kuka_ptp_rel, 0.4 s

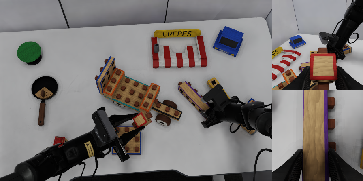R joints -8 102 -39 67 22 -105, 336 -273 34, 41 30 -86, 58 -82 -1, 31. L joints -44 85 -34 33 -38 -16, 246 -28 226, 42 -88 -22, -91 -41 -8, 31. Camera 24 -13 940, 40 -2 -92, -6 -100 0

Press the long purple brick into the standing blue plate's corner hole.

R: PTP_REL {A1 0.42, A2 -3.23, A3 -0.94, A4 -9.25, A5 1.47, A6 10.18}
R: GRIP(0.0)
L: PTP_REL {A1 0.10, A2 -5.17, A3 4.73, A4 0.07, A5 -0.09, A6 0.04}
L: GRIP(0.0)
